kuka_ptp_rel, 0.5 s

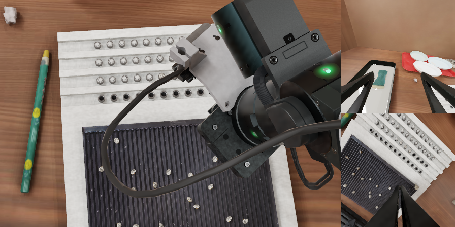R joints 32 79 43 -38 -3 -13, 223 -99 63, 20 19 -96, 71 -70 1, 5. L joints 5 2 1 -5 3 -5, 243 265 178, 100 5 -9, 6 -99 11, 95. Camera 4 8 730, 33 -7 -94, 1 -100 7

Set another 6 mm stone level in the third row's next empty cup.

R: PTP_REL {A1 -6.57, A2 7.19, A3 0.19, A4 14.42, A5 -8.57, A6 -9.99}
R: GRIP(1.8)
